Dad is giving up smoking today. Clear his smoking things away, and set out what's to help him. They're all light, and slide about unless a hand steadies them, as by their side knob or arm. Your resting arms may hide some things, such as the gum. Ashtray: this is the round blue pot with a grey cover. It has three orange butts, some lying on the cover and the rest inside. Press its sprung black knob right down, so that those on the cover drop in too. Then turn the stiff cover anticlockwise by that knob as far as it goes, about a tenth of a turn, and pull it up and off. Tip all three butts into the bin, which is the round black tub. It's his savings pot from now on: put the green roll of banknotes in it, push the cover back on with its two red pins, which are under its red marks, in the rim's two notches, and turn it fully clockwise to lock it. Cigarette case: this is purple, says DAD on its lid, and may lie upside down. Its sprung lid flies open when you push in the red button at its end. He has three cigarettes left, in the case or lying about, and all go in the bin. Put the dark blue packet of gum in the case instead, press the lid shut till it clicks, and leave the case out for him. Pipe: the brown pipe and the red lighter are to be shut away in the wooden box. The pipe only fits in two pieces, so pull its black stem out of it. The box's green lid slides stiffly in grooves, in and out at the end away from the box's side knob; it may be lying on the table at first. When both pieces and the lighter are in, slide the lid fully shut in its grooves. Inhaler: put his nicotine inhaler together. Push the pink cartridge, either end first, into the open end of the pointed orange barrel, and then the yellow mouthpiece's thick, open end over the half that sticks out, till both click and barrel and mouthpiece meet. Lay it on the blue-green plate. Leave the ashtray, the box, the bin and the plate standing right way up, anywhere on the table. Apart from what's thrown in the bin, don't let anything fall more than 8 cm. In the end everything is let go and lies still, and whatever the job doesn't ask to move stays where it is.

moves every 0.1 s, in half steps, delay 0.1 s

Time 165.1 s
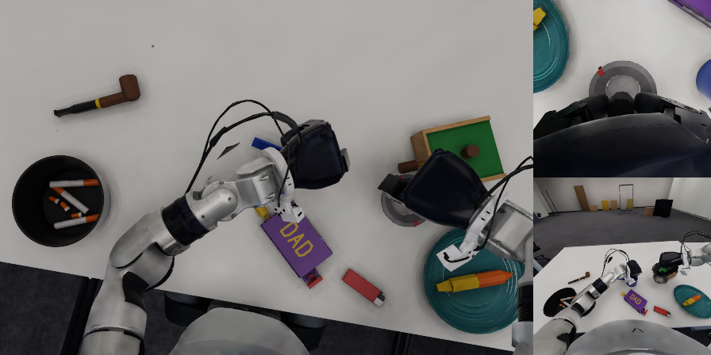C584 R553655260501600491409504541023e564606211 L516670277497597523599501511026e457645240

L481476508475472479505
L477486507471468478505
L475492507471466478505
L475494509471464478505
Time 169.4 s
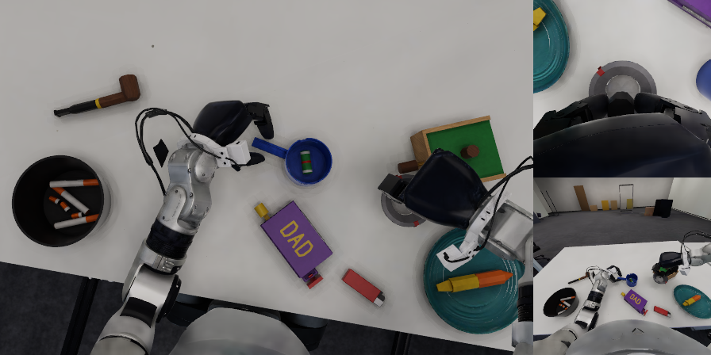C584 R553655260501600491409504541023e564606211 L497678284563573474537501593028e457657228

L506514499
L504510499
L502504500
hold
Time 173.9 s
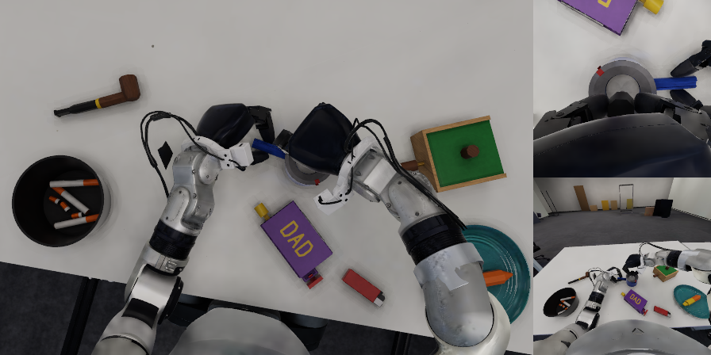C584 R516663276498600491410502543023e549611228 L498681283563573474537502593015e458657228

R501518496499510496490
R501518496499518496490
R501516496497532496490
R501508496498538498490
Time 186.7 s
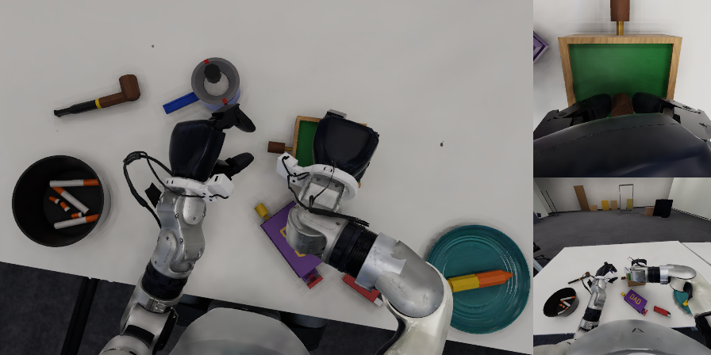C584 R525670280500600505513495599018e540625232 L492667283573566518509465593032e455663215

R481498506 L513522501499504496505
R480498504 L511520502499504496505
R480498504 L511516502
R480498504504498499490 L511514502502504498500
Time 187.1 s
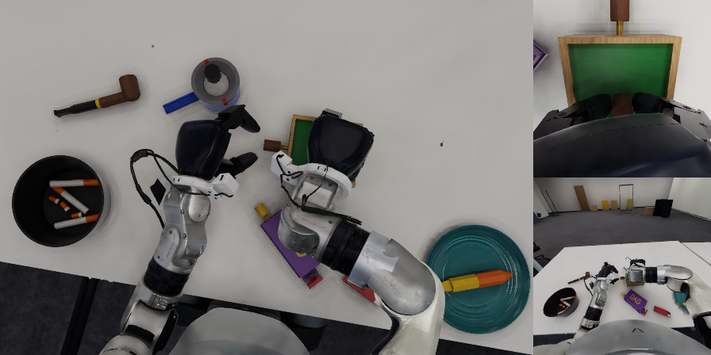C584 R524670280500600506514494599018e539625233 L493671284573566517511464593032e455662215

R480500504 L510512500
R484498503 L508508498
R488498502e495494503 L504504499
R490498502
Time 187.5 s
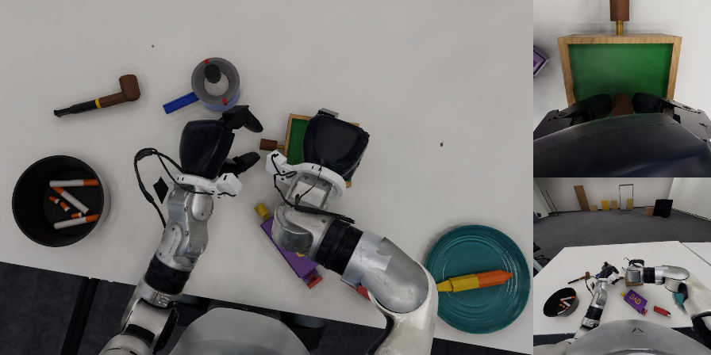C584 R522670281501600506515494599018e537626233 L494673284573566517513463592032e455662216

R490500502
R491500504
R491498504
R495498503
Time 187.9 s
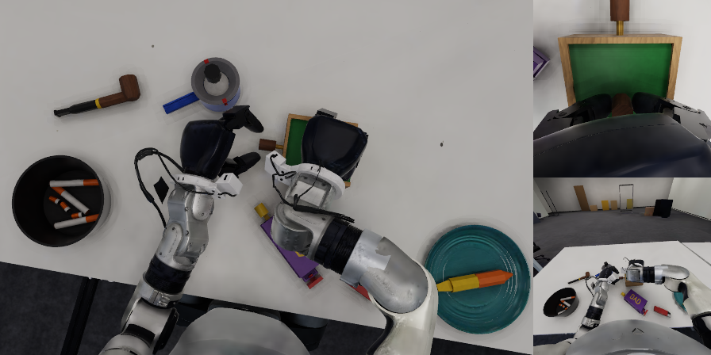C584 R521670281500600507515493599018e537625234 L494673284573566516513463592032e455662216

hold
hold
hold
L504512499
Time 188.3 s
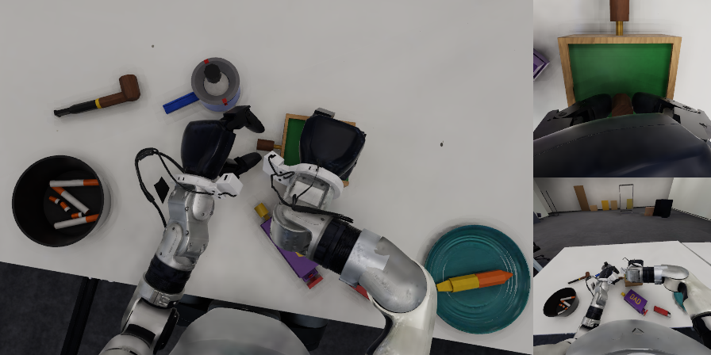C584 R521670281500600507514493599018e536625234 L495673284574565516513463592032e455662216

L508520498
L510524498
L507522496
L505516497
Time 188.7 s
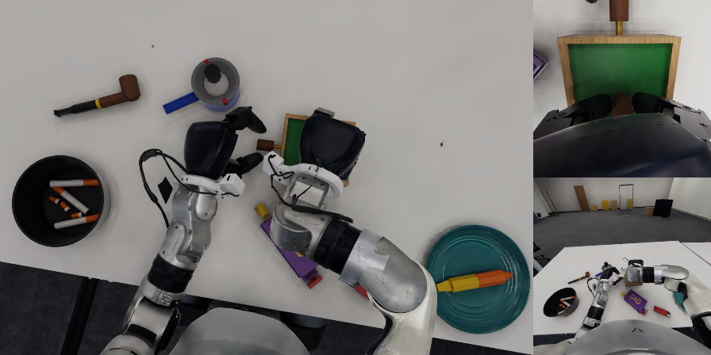C584 R521670281500600507513493599018e536625234 L496675284574565517512463592032e456662216

L504514497
L504516499
L506518499
L506516499
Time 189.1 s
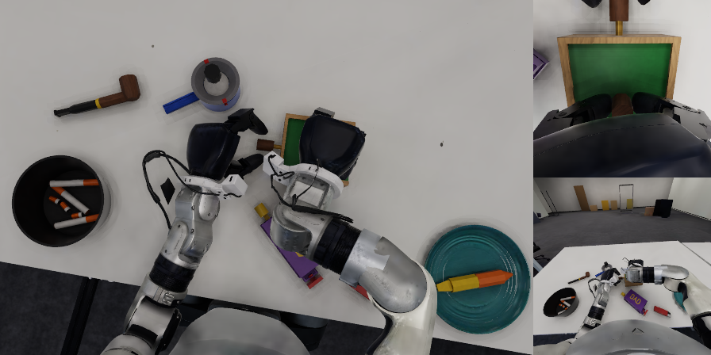C584 R521670281500600508513493599018e536625234 L496678284574565517512463592032e456663215

L506508499
L504504499
hold
hold
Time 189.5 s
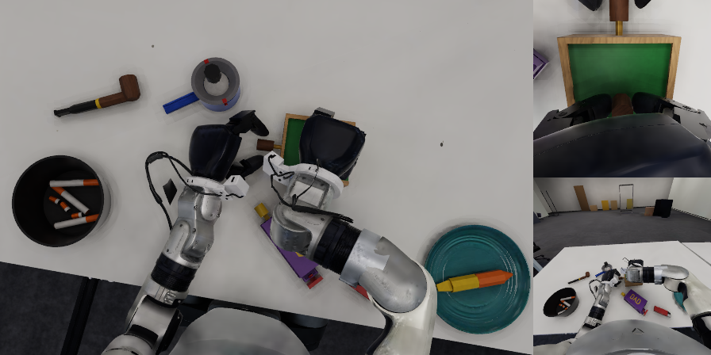C584 R521670281500600508513492599018e536625234 L496679284574565516512464592032e456663215

hold
hold
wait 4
L500498500500500500466
L500498500500500498466
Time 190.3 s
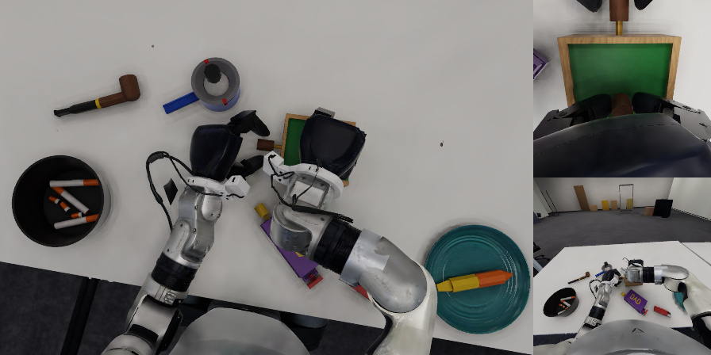C584 R521670281500600507514493599018e536625234 L497679284574565516512463592029e456663215

L500500500500500498476
L500500500500500500486
R508500498 L500500500500500500486
R518500496 L500500500500500500486
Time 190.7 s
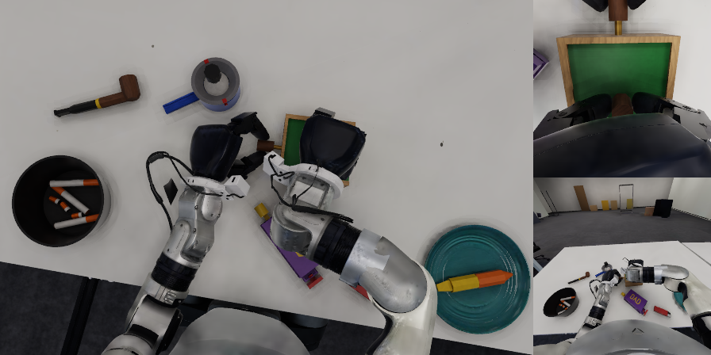C584 R521670281500600507514493599018e537625233 L497679284574565516512463592018e457663215

R530500496
R540502496
R552502493
R560502492 L496502501
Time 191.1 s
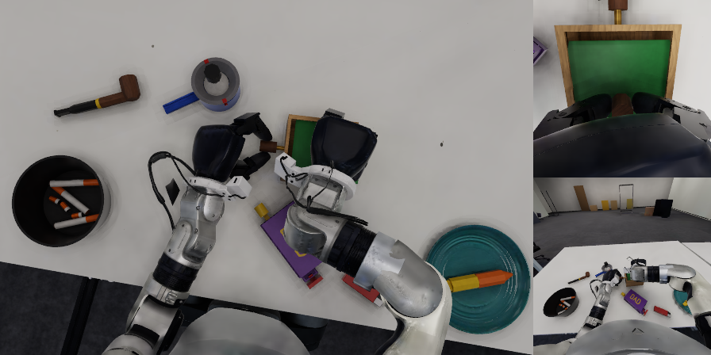C584 R526669280499600507513493599018e541624232 L498679283575564515513463592018e457663215

R559502490 L496502501
R549504492 L496502501
R540504494
R526502497e513486493
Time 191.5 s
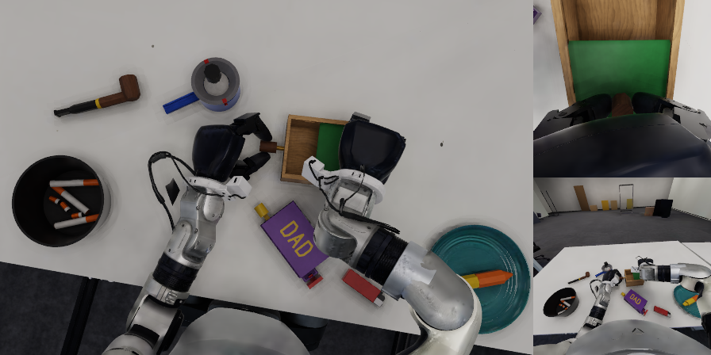C584 R535669279500600508514493599018e548622229 L498679283575564515513464592018e457663215

R522502497e509488494
R522504495
R525504495
R523502495
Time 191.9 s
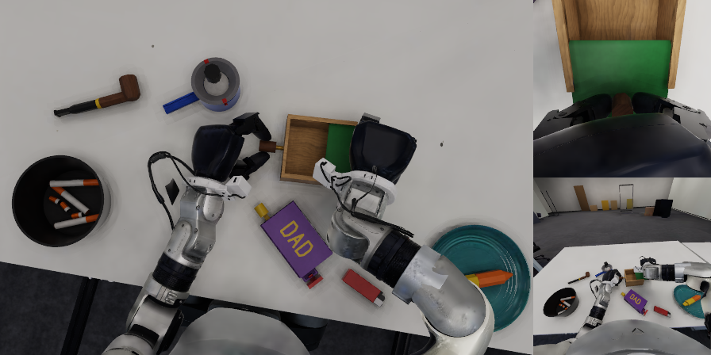C584 R539670279500600508513492599018e550620228 L498679284575565516512464592018e457663215

R522502495
R516502499
R512502499
R508502498
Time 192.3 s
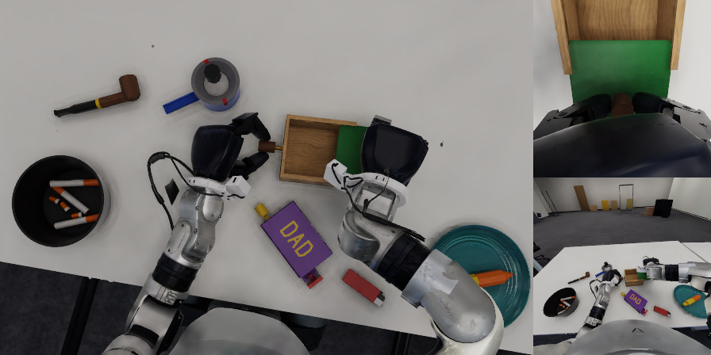C584 R543670278500600508514493599018e552620227 L497679284575565516512464592018e457663215

hold
hold
hold
R498500500500500502530 L502498500500500500524
R498500500500500502530 L502498500500500500524
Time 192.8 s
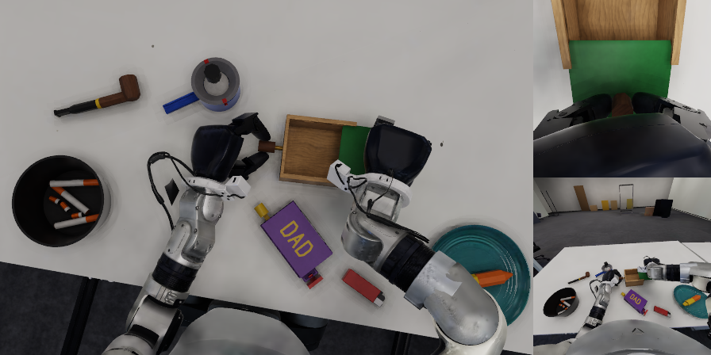C584 R544670278500600508514492599018e553620226 L497679284575565516512464592018e457663215

R498500500500500502524 L500498500500500500518
R498502500500500500515 L498500500500500500513
R499478496500496500511 L484476501498500502509
R498456492498494500508 L469452500497498505507
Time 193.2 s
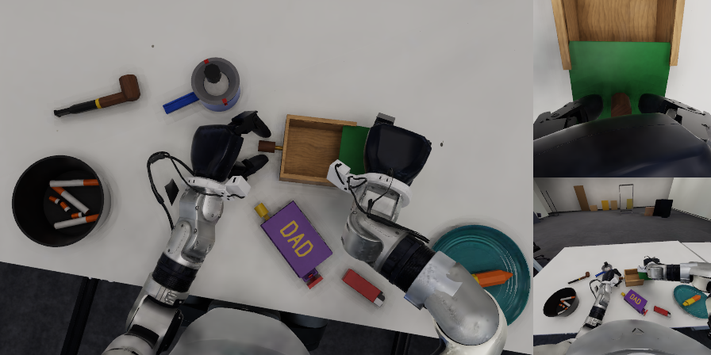C584 R543669278500600508514492599035e553619226 L497679284575564516512463592029e456663215

R497452486498484500506 L450442504494492509506
R496468480496476499505 L437446509493488514506
R498484480496478499505 L443462510492488512506
R494490481496474499505 L438470515493488514505
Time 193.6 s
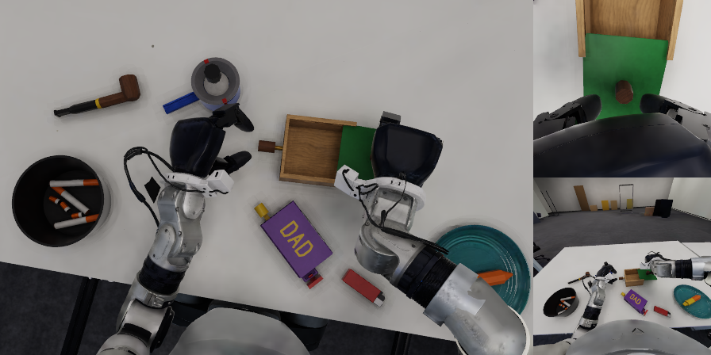C584 R544661276499600508505492600037e557612223 L489670284571569516511467594031e453662217

R494494479496472499505 L432478516489486517505
R495492478496470499505 L423480520490484519505
R494496479496468499500 L421486521488482519505
R495498477496468499500 L417492522488482519505
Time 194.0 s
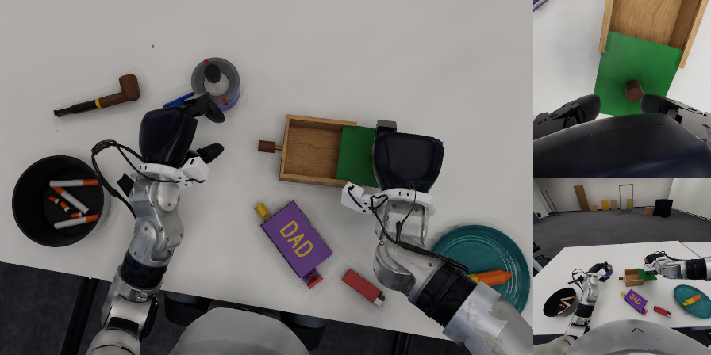C584 R543659273499600506489494599037e560608218 L478666287562577516507474596031e448660220

R495498477498468498500 L415496522488482519505
R495500477498468500500 L412498520488480519505
R493502477496466501500 L410498521488480521505
R493502477496468499500 L411498523488480521505
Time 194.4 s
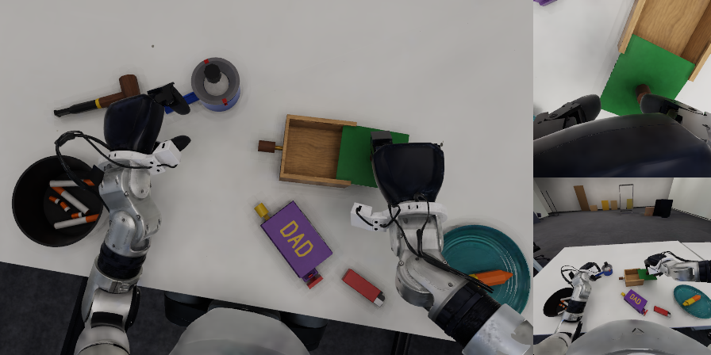C584 R543658269498600505471495596038e563606213 L464666290551584515501482598032e442656223

R493502477496468499500 L411498523486480521505
R495504477496468499500 L409498523486480519505
R495504477496468501500 L408498521488480519505
R495504478496468499500 L408500521488480521505
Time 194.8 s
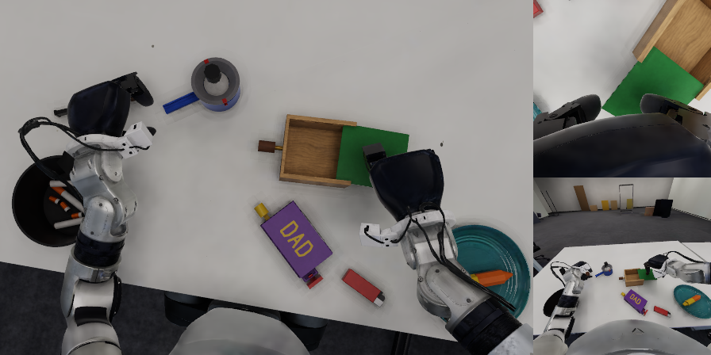C584 R543658265497600503453496588038e565605209 L450666293539591513493489599032e437652227

R497502478498468498500 L408500521488480521505
R498502480498468500500 L410500521488482521505
R497502478496468501500 L412512519488482519505
R495502478496468501500 L414522518490482519505
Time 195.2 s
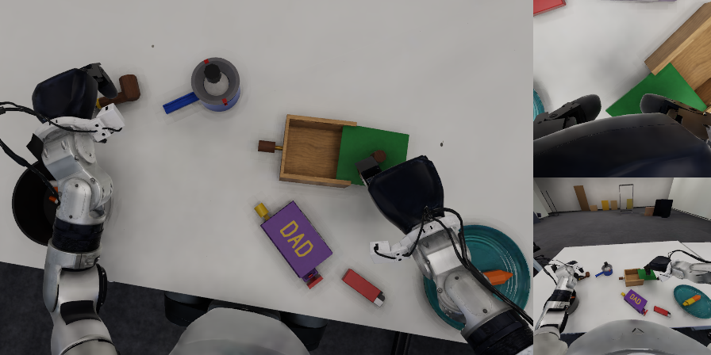C584 R542658262498600501437498578038e567605205 L436666297527596508485495599032e434647230

R498500480496470501500e507508486 L422526516491484516505
R498500480498470500500e508510488 L425536514491484516505
R496498480498470502500 L427546513491486516505
R494498481498470502500 L431550512491486516505
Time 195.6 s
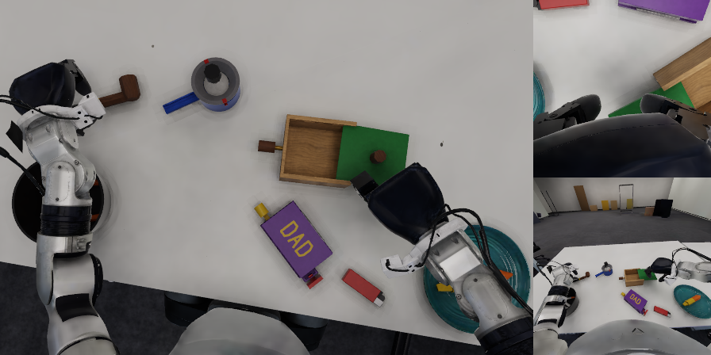C584 R542659258499600499424499565038e568606203 L424672300516599505478499597032e433643233

R495500477496466503500 L454534506494490509505
R494500473496460503500 L475518499495494505505
R495500468496456501500 L487502499498498502505
R495500468496456501500 L492496502500500502505
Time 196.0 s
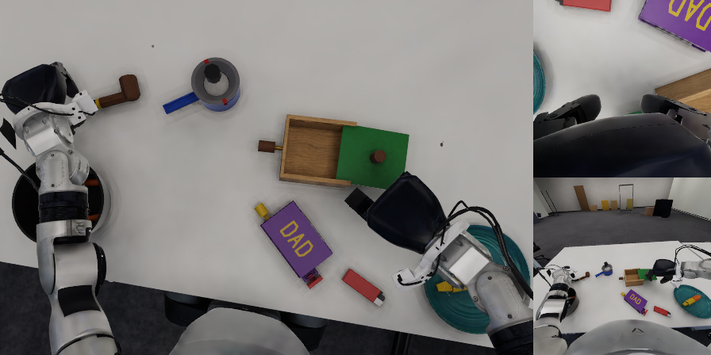C584 R542659254499600498411500546038e568606202 L418678300511599501473502596032e435641237

R493498469495454503500 L495492503502500502505
R493498469495454503500 L493492504502498502505
R493496469495454503500 L494492501500498502505
R493496469496456503500 L494494501500498502505
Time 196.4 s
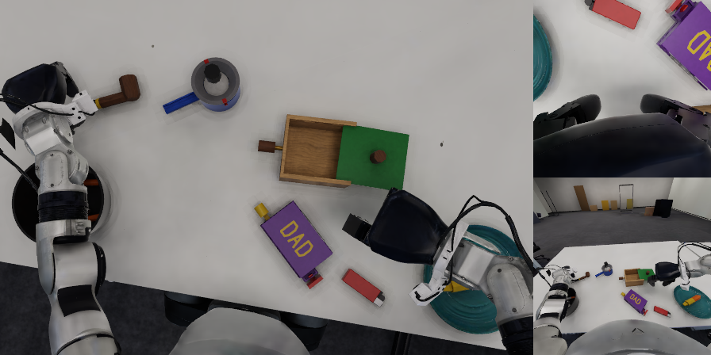C584 R542659248501600495402502520038e567605204 L418678301511599502474501597032e435640237

R493496469496456503500 L496498501500498502505
R491496469496456503500 L498498500500500500505
R491498469495454503500
R491498469495454503500
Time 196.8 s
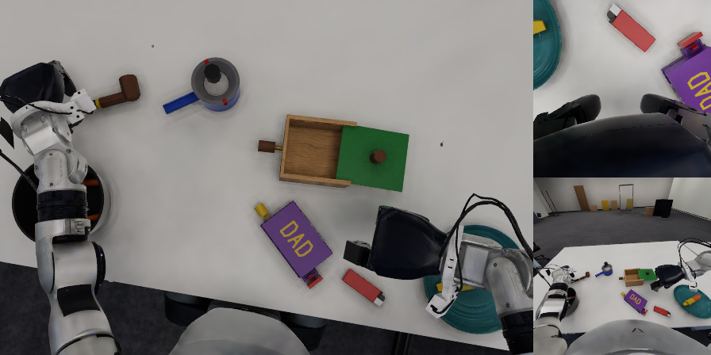C584 R541659242503600494400503492038e567605205 L417677301510599502473501596032e435640237

R493500469494456501500
R493500467494456501500
R491506465495454503500e501512506
R491510465495454503500e501516506
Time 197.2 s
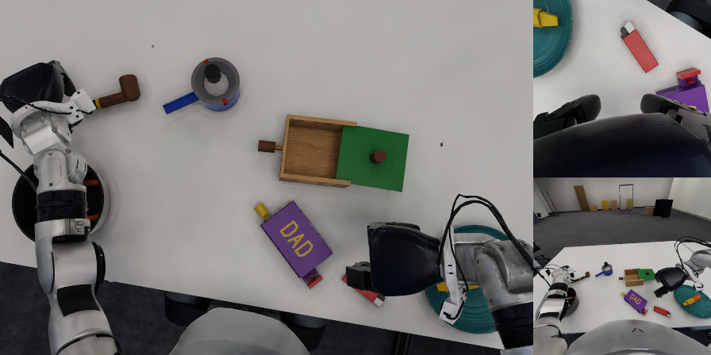C584 R541659237506600493406503465038e566605207 L417677301510599502473501596032e435640237

R491524467496454503500
R491534469496454503500
R489548470496456503500
R490550473496462503500
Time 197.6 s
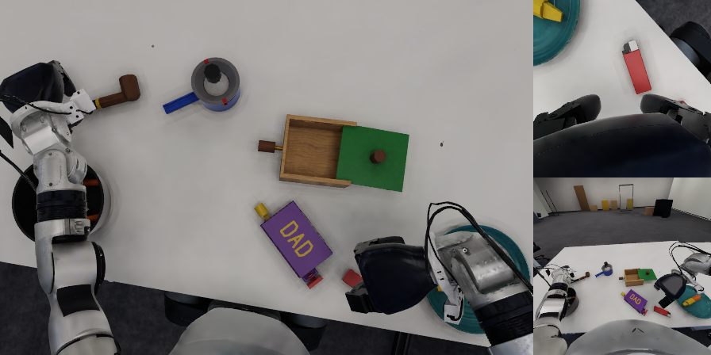C584 R541663231508599493419502441038e566608209 L417677301510599502473501596032e435640237

R493548475495470503500
R494530483495482503500
R495524485495486503500
R493522485495488503500
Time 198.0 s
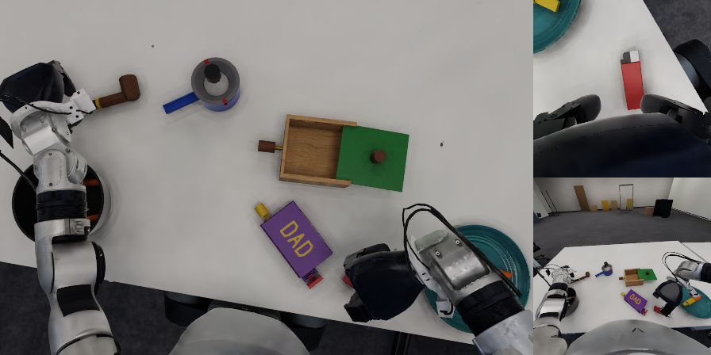C584 R540670228509599494430502428038e566612211 L417677301510599502473501596032e435640237

R492526483495486503500
R492522483495488503500
R493518485495490503500
R493516485495492503500
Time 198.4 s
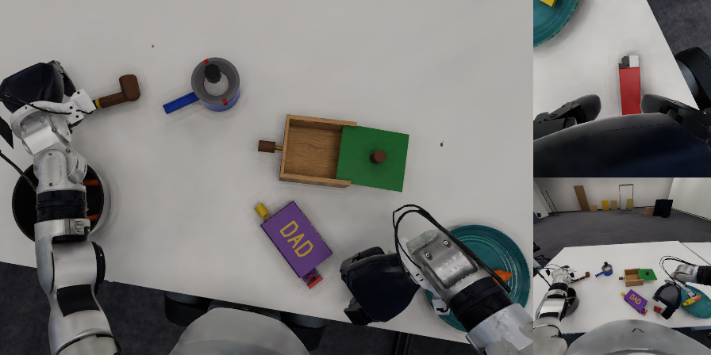C584 R540674227510599494436502423038e565613213 L417677301510599502473501596032e435640237

R493518485495492503500
R492518483495492503500e491496514
R493512487495494505500e491494514
R493506487493500506500
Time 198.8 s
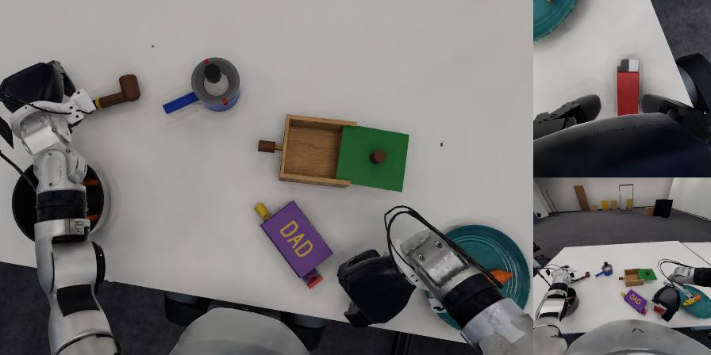C584 R540676226511599495442503419038e564614214 L417677301510599502473501596032e435640237

R493504487493504506500
R492500491493504504500
R492500493495502503500
R492500493495504503500
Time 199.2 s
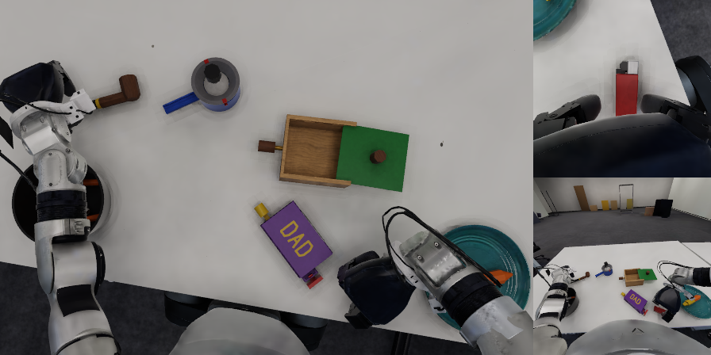C584 R540677225511599495442502418038e564613214 L417677301510599502473501596032e435640237

R495500495
R495500497
hold
hold
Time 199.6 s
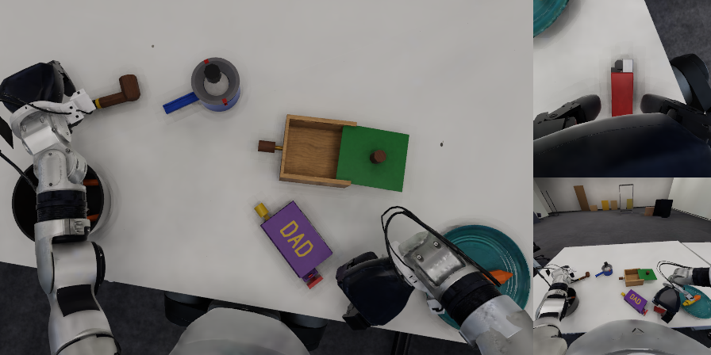C584 R539677225509599493441500419038e564613215 L417677301510599502473501596032e435640237

hold
hold
R502512498 L500512500
R501520496 L502520500
R504524497 L504524501
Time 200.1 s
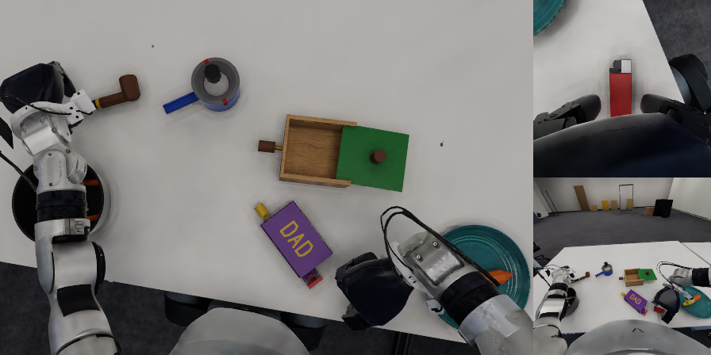C584 R539678224509599492441499420038e564614215 L417678300510599501473502596032e435640237

R504522501 L507522503
R507514503 L505514503
R505512503e492496512 L504512501
R504514501e490496512 L506514501
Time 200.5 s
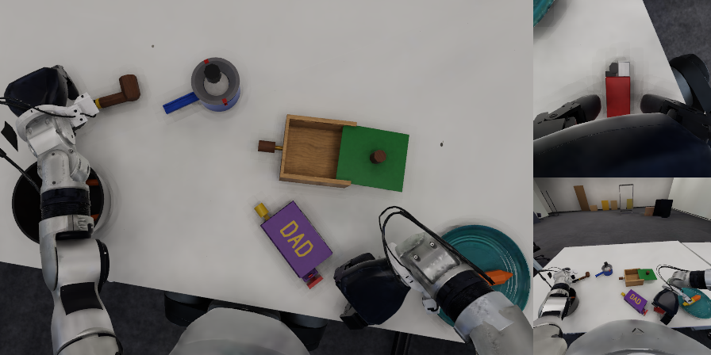C584 R539681224509599492440498420038e563616216 L417682300510599501473502596032e437640238

R504518499 L507516503
R504516499 L507516503
R502510500 L505510503
R502504500 L504506501
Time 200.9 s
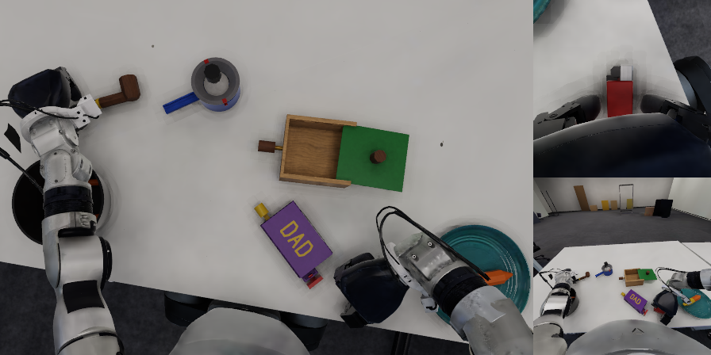C584 R540684224509599492441499419038e562616217 L417684300510599501473501596032e438640239

L504502501
L505500503
L505502503
L504502501
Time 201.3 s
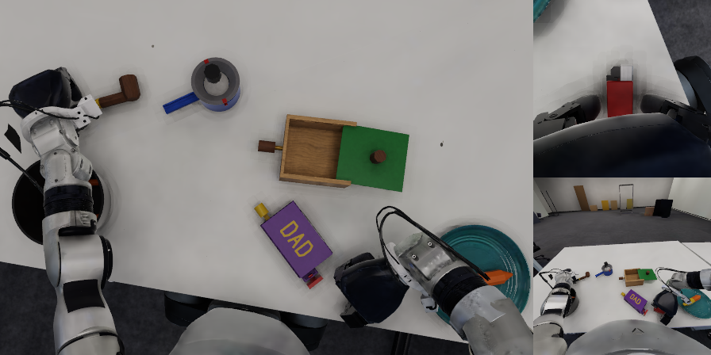C584 R540684224509599492441499419038e562616217 L417684300510599501473501596032e438639239

L504500501
L505498503
L502504498
L499504496
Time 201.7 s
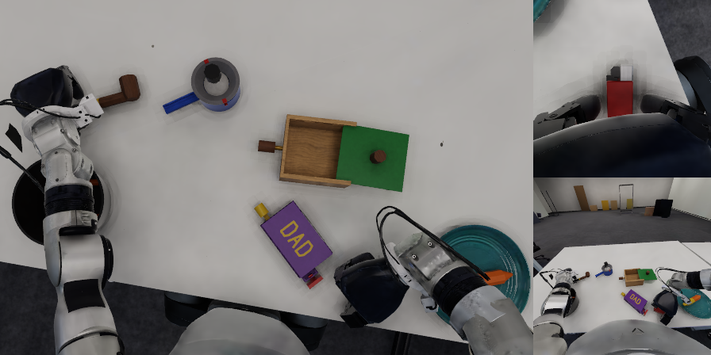C584 R540684224509599492441499419038e562616217 L418684301511599502474501596032e438639239

hold
hold
hold
hold
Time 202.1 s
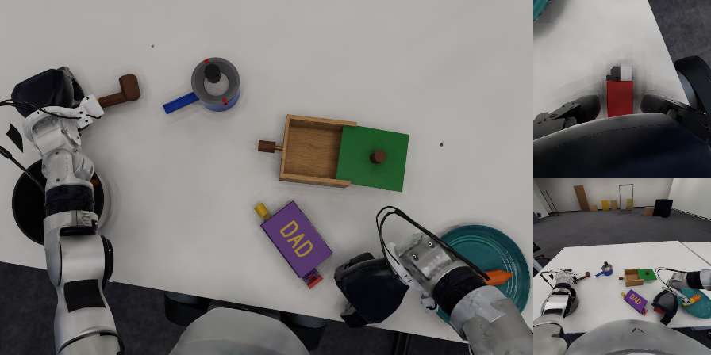C584 R540684224509599492441499419038e562617217 L418684301511599502474501596032e438639239

R502502500500498500460 L500500500500500502466
R502502500500498500460 L500500500500500502466
R500502498500498500472 L500500500500500500476
R500500498500498500481 L500500500500500500490
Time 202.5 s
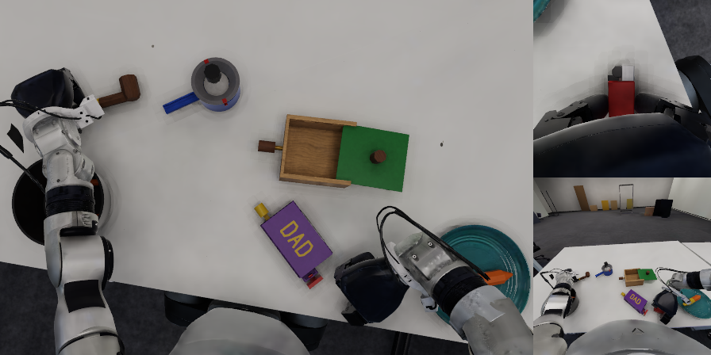C584 R540684224509599493441499419023e562617217 L418684301510599502473501596013e438640239

R500500498500500500481 L500500500500500500490
R500500500500500500481 L500500500500500500490
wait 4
R497464507500504502490 L512468498497502495490
R493428514501508504490 L522434495494504489490
R485400528502516508490 L542410493492506481490
